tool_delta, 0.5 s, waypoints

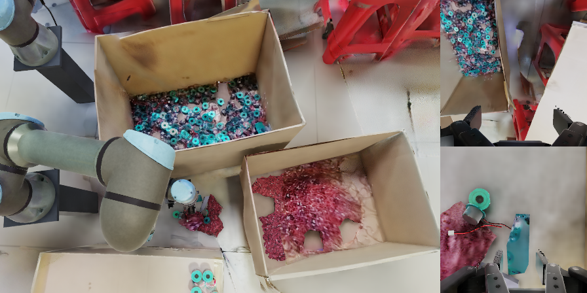R -121 1255 94, 0 100 0, -16 0 99, 44. L -280 479 695, 48 87 4, -9 0 100, 88. Camera 1304, 0 97 25, 100 0 0

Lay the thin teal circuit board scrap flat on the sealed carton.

R502500538500500500501
